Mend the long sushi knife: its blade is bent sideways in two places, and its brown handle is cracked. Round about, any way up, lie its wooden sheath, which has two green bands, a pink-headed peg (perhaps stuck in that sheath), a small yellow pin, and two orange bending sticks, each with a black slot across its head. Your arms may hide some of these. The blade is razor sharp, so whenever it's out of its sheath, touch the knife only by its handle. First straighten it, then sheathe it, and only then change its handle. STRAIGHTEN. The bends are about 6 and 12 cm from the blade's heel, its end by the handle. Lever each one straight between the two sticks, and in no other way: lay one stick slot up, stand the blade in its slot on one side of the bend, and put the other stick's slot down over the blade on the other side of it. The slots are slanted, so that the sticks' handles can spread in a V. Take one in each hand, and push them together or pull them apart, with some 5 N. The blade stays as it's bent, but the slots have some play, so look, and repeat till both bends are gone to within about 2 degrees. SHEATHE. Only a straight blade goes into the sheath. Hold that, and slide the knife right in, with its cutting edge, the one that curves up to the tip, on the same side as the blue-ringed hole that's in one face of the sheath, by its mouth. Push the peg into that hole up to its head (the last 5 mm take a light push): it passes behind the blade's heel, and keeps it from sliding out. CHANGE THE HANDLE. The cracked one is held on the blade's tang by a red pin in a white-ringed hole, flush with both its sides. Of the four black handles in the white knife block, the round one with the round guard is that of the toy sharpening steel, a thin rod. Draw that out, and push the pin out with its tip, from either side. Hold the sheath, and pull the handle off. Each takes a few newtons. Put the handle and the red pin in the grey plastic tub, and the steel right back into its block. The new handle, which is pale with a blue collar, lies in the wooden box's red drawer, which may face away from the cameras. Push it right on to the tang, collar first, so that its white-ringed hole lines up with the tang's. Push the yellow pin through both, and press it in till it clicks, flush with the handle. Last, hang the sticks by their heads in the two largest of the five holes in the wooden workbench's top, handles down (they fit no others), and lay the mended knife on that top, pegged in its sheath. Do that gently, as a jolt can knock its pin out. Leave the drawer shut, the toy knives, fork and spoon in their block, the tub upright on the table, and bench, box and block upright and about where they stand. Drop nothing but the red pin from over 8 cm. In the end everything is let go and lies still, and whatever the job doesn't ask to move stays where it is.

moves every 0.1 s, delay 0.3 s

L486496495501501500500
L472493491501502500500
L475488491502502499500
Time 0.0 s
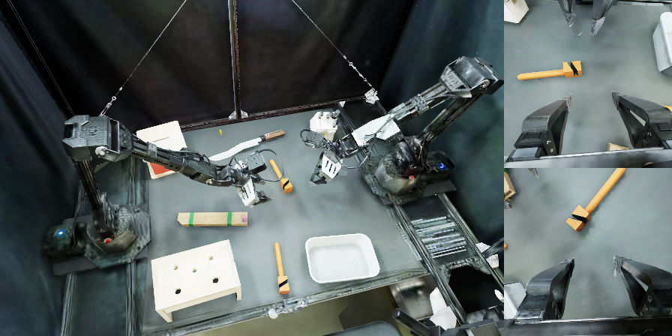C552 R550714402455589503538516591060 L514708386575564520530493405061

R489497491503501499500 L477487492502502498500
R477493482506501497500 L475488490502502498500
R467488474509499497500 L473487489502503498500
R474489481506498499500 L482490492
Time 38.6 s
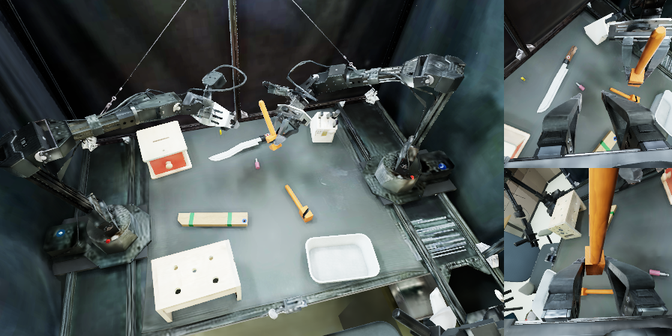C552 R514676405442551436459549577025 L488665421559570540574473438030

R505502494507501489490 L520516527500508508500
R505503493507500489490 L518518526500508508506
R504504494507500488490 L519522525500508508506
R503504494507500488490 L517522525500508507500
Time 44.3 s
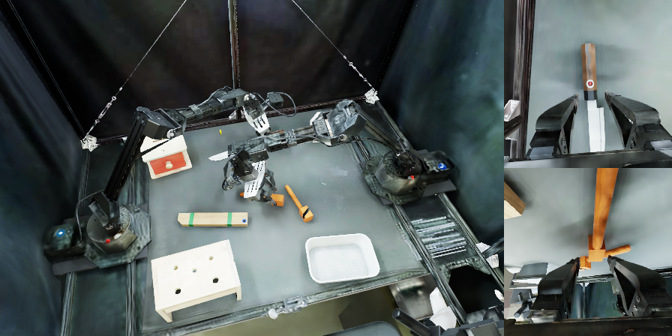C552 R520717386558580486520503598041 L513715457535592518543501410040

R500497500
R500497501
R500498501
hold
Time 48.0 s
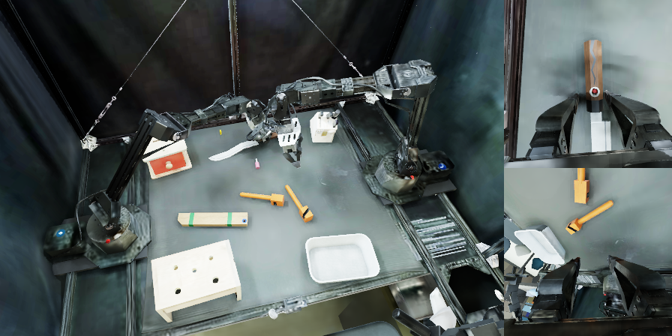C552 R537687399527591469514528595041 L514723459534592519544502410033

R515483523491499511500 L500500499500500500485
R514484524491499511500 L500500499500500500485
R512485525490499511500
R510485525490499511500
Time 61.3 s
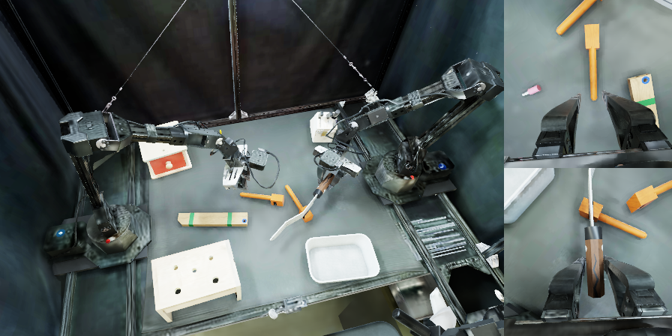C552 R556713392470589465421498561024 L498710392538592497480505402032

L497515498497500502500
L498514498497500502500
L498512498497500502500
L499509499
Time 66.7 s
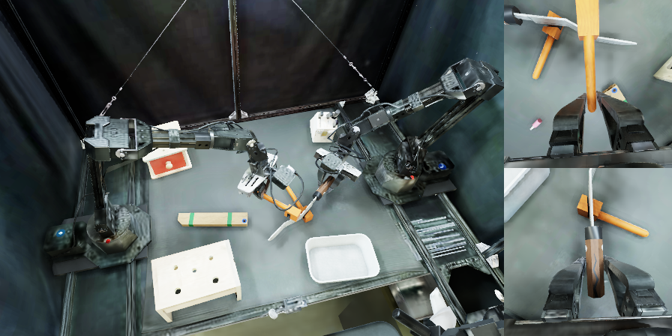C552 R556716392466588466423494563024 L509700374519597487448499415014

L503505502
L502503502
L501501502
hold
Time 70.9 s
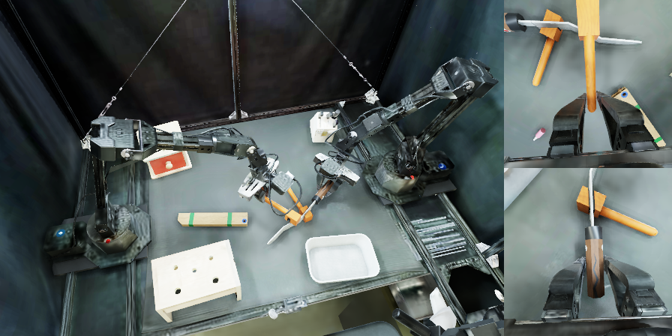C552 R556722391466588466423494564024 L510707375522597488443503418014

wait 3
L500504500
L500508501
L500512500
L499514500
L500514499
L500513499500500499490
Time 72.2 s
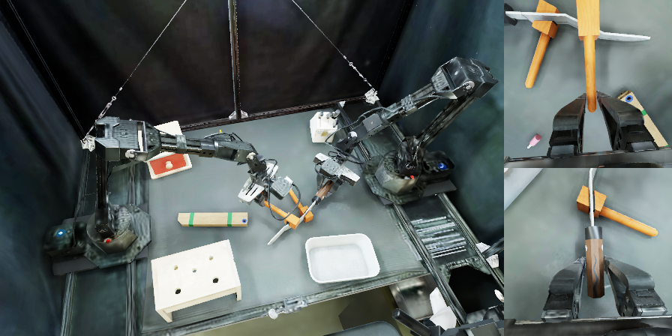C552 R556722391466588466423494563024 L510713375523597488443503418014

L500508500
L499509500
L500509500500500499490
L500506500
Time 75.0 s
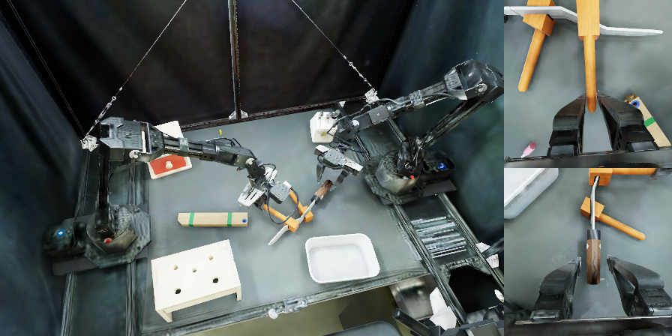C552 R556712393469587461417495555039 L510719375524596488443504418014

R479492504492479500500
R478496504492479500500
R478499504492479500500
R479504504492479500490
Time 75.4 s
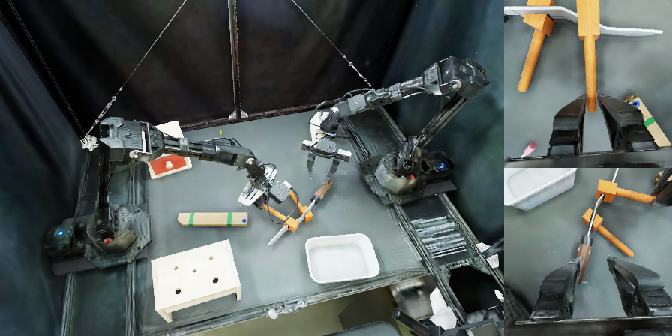C552 R549707394481583447405499531039 L510719375524596488443504418014

R480506505492479500490
R480510505492479500493
R480513506492479500500
R481516505493480500500
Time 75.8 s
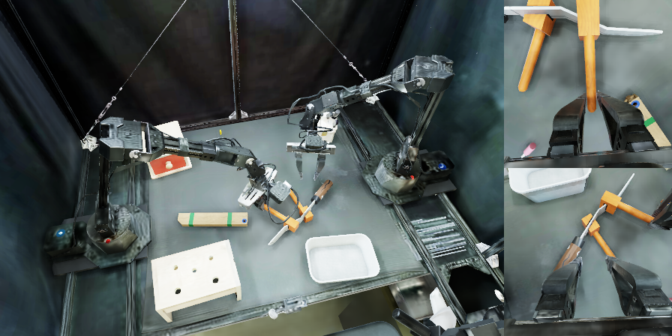C552 R542708395497577437400500505033 L510719375524596488443504418014

R483516503494482500500
R486513502495486500500
R490510499496488500500
R492508499497490501500
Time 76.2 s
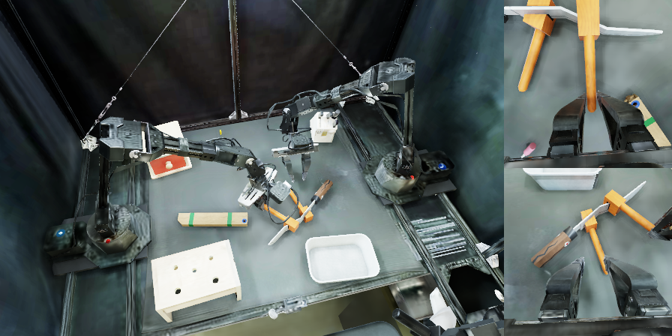C552 R535713397513571431402499480029 L510719375524596488443504418014

R493507499498492501500
R494505499498494501500
R495505499498494500500
R495503499498495500500
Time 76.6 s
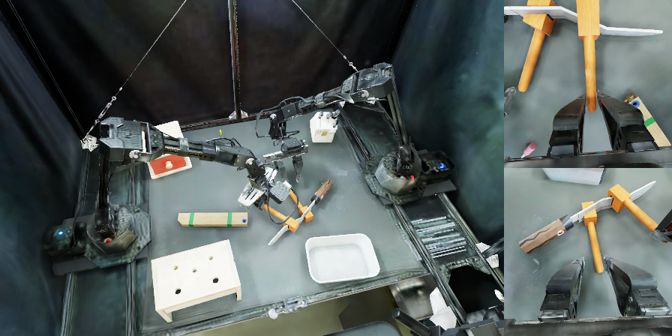C552 R532718397523568430406498467029 L510719375524596488443504418014

R496503499499495500500
R495502498499495501500
R496501498499496501500
R497499498499497501500
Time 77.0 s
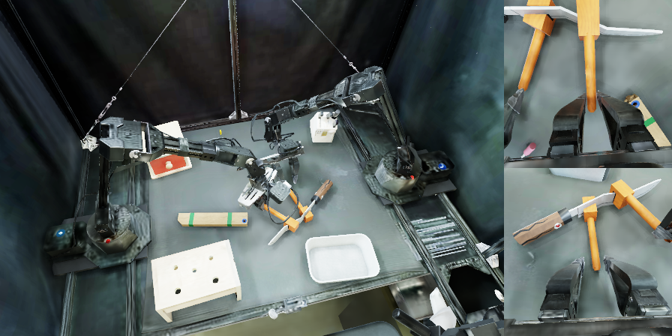C552 R530721398527567430408497462029 L510719375524596488443504418014

R499497497
R499496497
R499496498
R499496498
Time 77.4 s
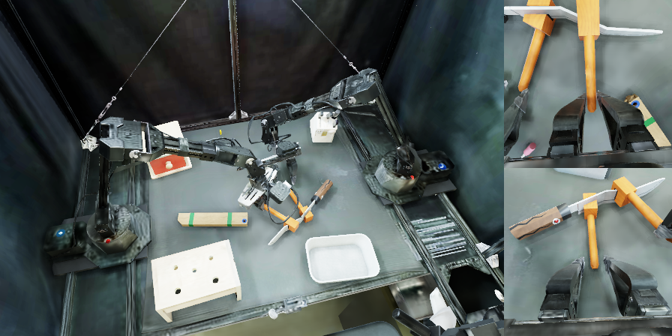C552 R529722398530566431409497458029 L510719375524596488443504418014

R499497498
R499497499
R499497499
R500498500
hold
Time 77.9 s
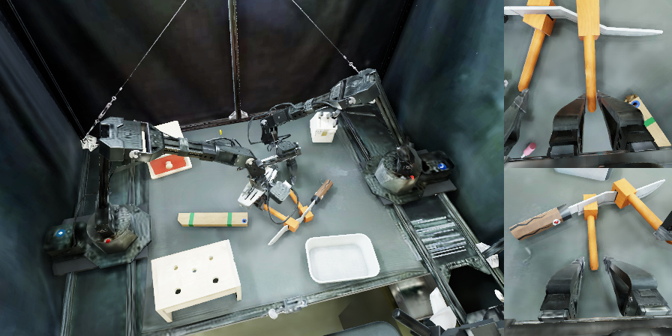C552 R529722397530566431410497457029 L510719375524596488443504418014

R499498500
hold
hold
hold
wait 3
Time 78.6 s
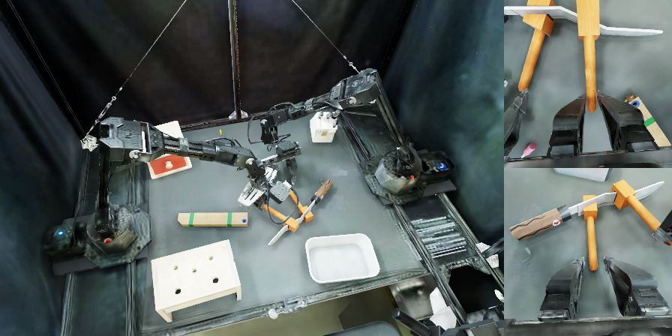C552 R529721397530566431410496457029 L510719375524596488443504418014

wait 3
R501505498
R502509497
R504512495
R504510496
R505510496
R505511496
R506513496
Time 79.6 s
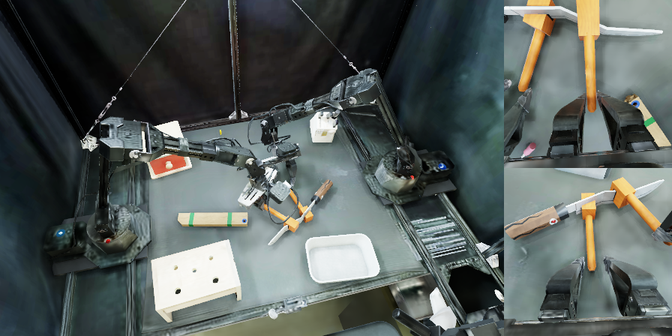C552 R528723396529567431410495457029 L510719375524596488443504418014

R506514496
R506513496
R506511496
R506508497
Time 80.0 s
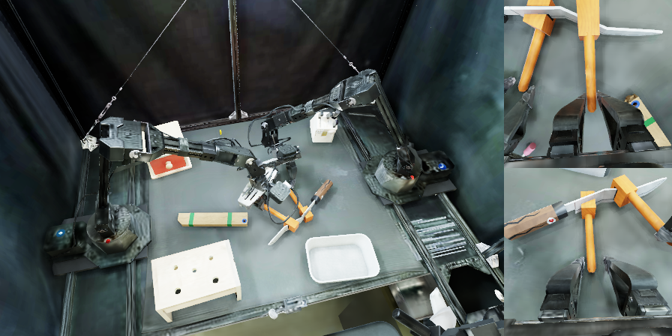C552 R529724396528567431410495457029 L510719375524596488443504418014

R505507498
R505507499
R505506499
R504506499
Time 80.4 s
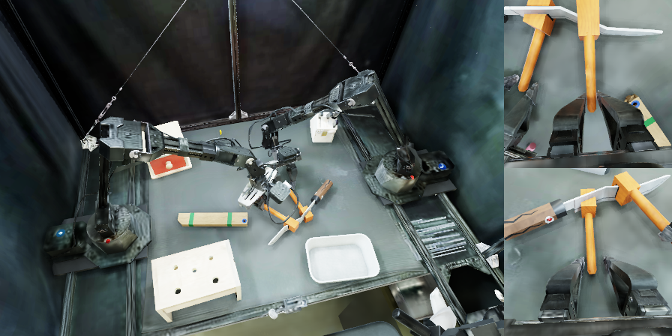C552 R529726395528567431410495457029 L510719375524596488443504418014

R504505499
R503504500500500499471
R502503500501499499471
R501503500501500499485
R501503500501500499489
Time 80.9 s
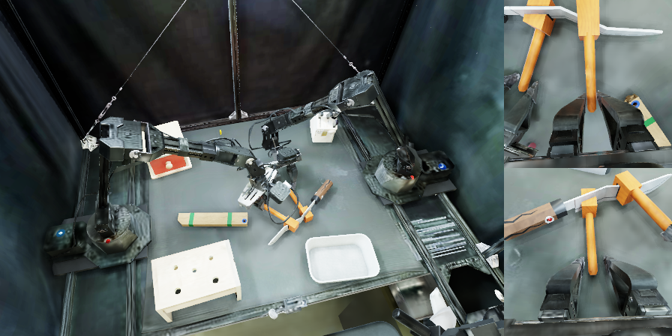C552 R529727395529566431410495458029 L510719375524596488443504418014

R501503500501500500489
R501503500500499499489
R501502500
R501503500
R501503500
R501503500
R501503500
R501503500
R501503500
R501503500
R501499500500500500490
R500496500
R500496501500501500517
R500496501500500500517
R500496501500500500513
R500496501
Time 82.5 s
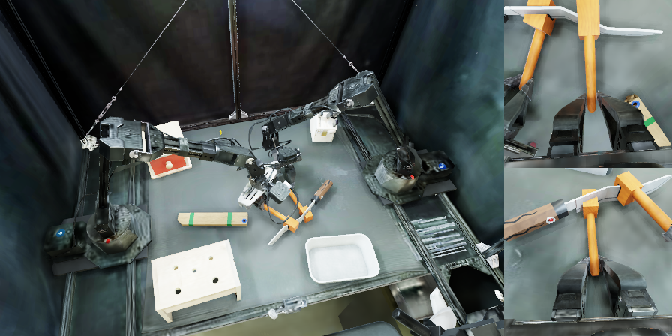C552 R530727395529566431410496457012 L510719375524596488443504418014

R500497500
R500497500
R500497500
R499497501
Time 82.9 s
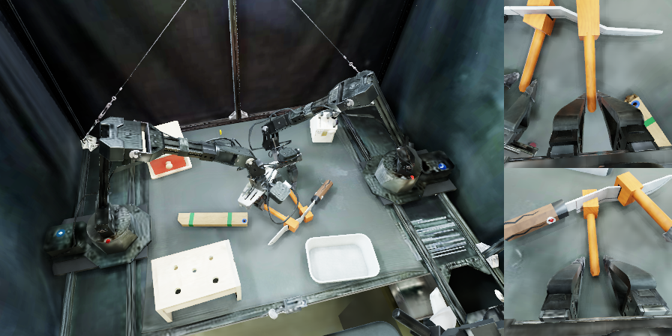C552 R530727395530566431410496457027 L510719375524596488443504418014

R499498501
R499498501
R499498500
hold
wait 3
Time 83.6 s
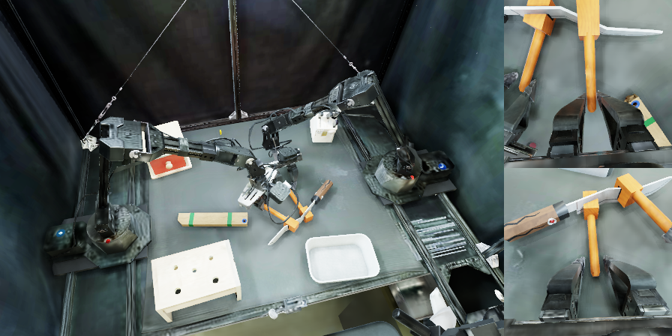C552 R530726395530566431410496457027 L510719375524596488443504418014

R500502500
R500506500501499500500
R499507500
R500506500
R500505499
R500505499
R500505499
R500504499
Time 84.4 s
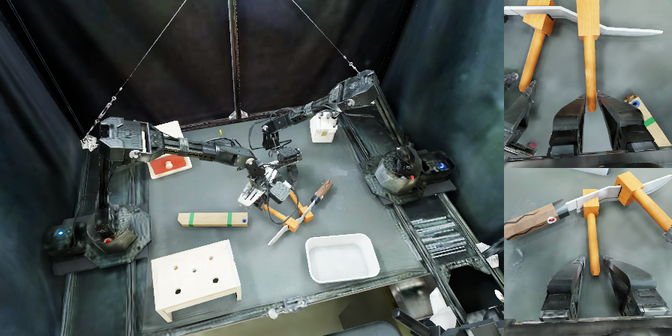C552 R530726395530566431410496457027 L510719375524596488443504418014

R500504498
R500504499500499499473
R500503499500499499473
R499502500500499500486
R499503500500499501489
R499503500500500501489
R499502500501500501489
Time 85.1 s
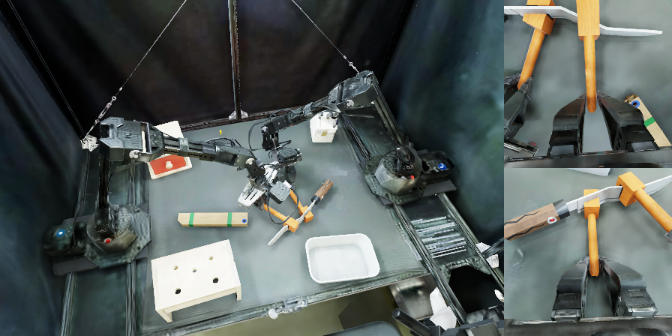C552 R531727395531566431410497456012 L510719375524596488443504418014

R499502500
R499503500
R499503500
R499503500
R499503500
R499503500
R499503500
R499503500
R500499500
R500494500500500500490
R500495500500500500517
R500496501500500501517
R500496501500500501513
R499496501
R500496501
R500496501
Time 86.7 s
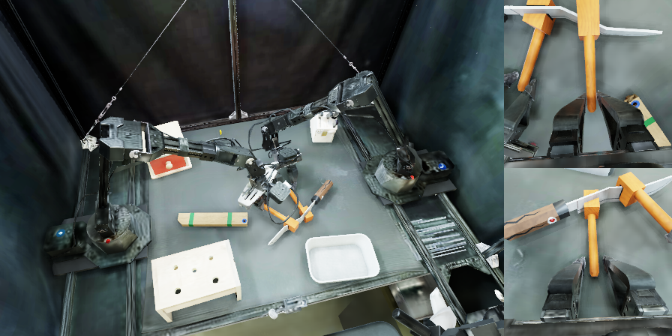C552 R531727394531566431410497456026 L510719375524596488443504418014

R499496501
R500497500
hold
hold
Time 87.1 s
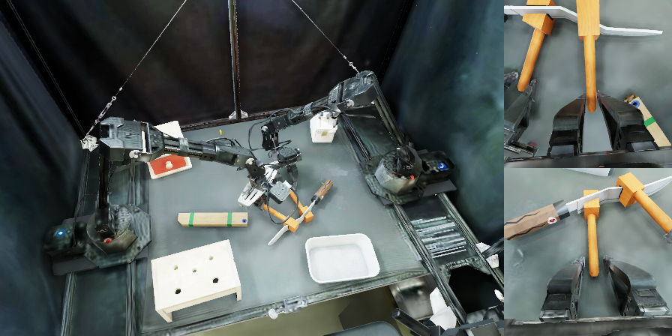C552 R530726395531566431410496456027 L510719375524596488443504418014

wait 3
R500503500
R501506500500501500500
R501507500
R500506501
R500504500
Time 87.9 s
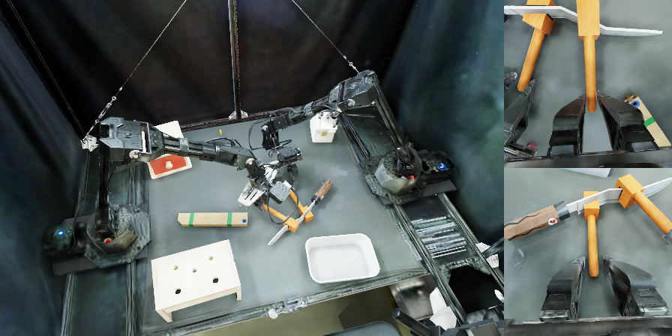C552 R530726394531566432410496456027 L510719375524596488443504418014

R500504500
R500504500
R500504500
R500503500
R500503500500501499473
R501503501500501499473
R501502501501500499486
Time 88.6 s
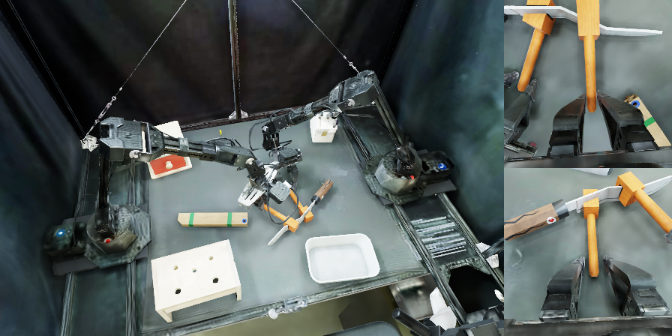C552 R530727394530566431410496457027 L510719375524596488443504418014

R501502500500500499489
R501502500500500500489
R501502501501500500489
hold
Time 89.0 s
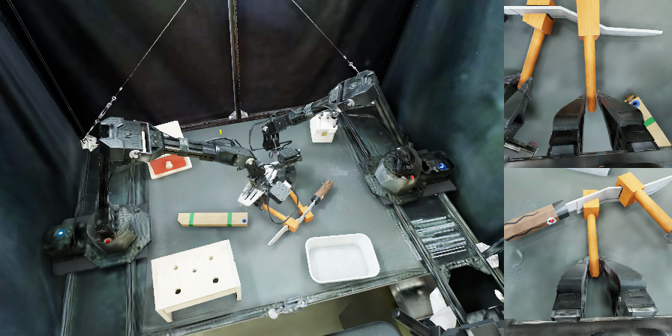C552 R531727394530566431410496457012 L510719375524596488443504418014

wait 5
R500497500
R500494500
R500494501500501500517
R500495501500501500517
R500495501500500501513
R500495501
R500495501
R500495502
R500496501
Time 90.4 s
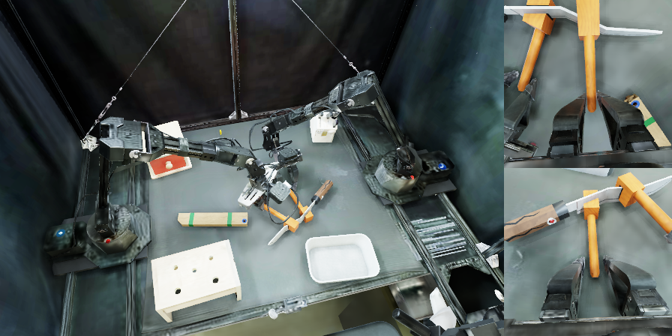C552 R531727394530566431410496457027 L510719375524596488443504418014

R499497502
R499498501
hold
hold
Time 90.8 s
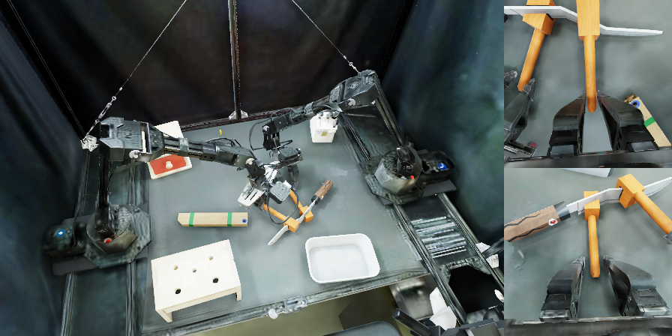C552 R531726394530566431410496457027 L510719375524596488443504418014

hold
R499502500
R499505501501500499500
R499505500
R499504500
R498504500
R498504500
R499504500
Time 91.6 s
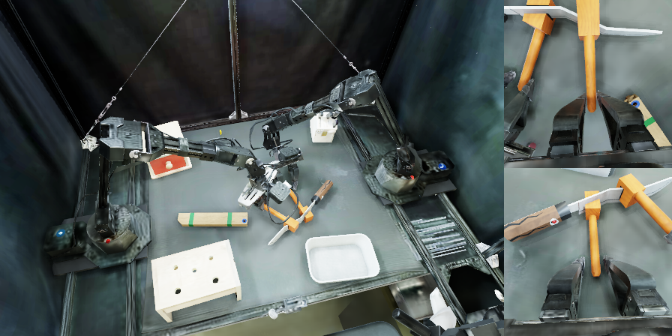C552 R531726395530566431410496457027 L510719375524596488443504418014

R499503499500500500473
R499502500500500500473
R499501500500500500486
R499501499500500500489
R499501499500500500489
R500501500500500500489
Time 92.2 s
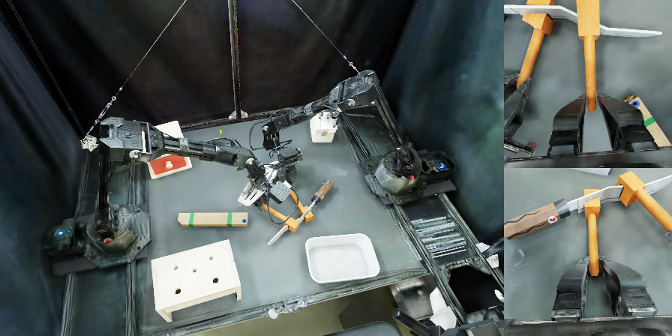C552 R531727395530566432410497457012 L510719375524596488443504418014

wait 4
L498500495500495500490
L497500490500490500490
L496499486500488500490
L496498485501488500490
L495498484501487500490
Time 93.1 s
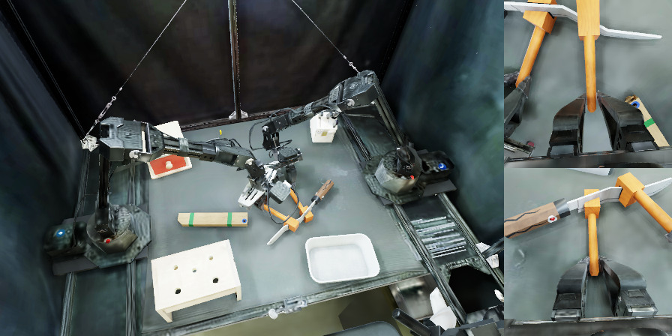C552 R531727395531566431410497457012 L510719375524596489446504416014

L496499484500487500490
L496499484500487500490
L497499484500487500490
L499498489500492499490
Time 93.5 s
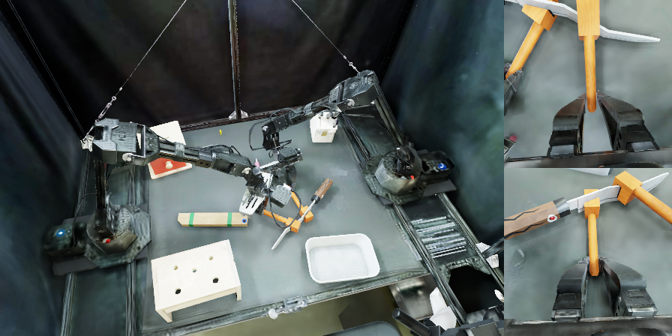C552 R531727395531566431410497457012 L509719370525597493460504408014

L499498491500493499490
L499499490500492500490
L499499489500492500490
L499498490500492499490
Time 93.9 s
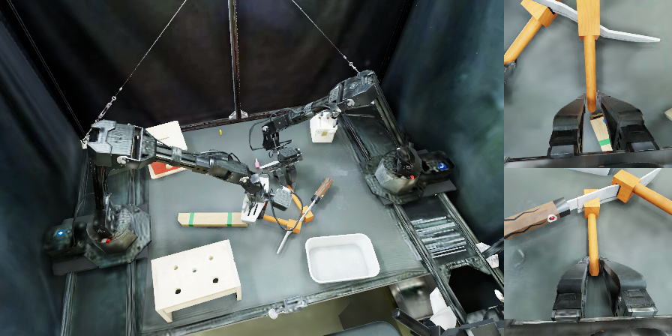C552 R531727395531566431410497457012 L509719366526596497473504404014

L498500490500492500490
L499499490500492500490
L499499492500494500490
L499499495500497500490
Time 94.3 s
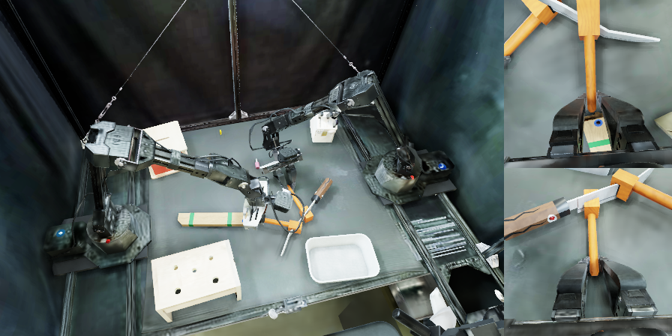C552 R531727395531566431410497457012 L509719364526596499483504402014

L499498497
L499498497
L499498497
L499498497
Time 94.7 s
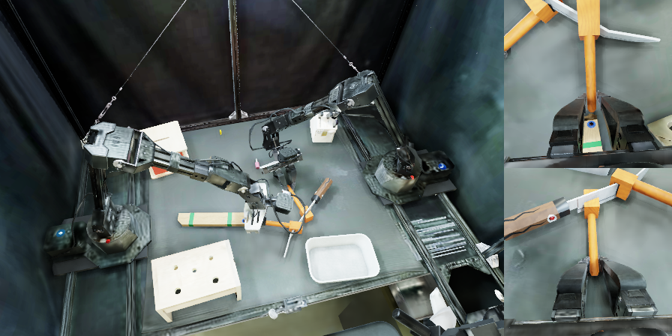C552 R531727395531566431410497457012 L509719362526596501489504401014

L499498497
L499498498
L499498499
hold
L501499498
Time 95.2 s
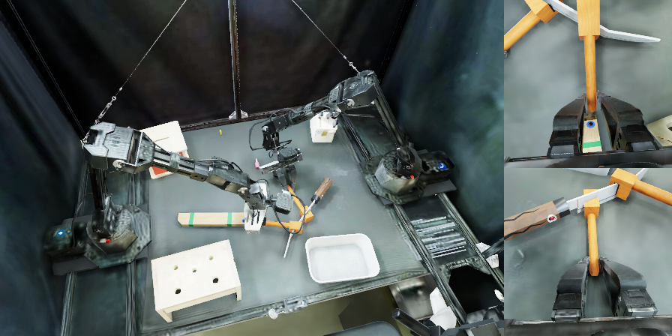C552 R531727395530566431410497457012 L509719362526596501489504401014

hold
hold
hold
hold
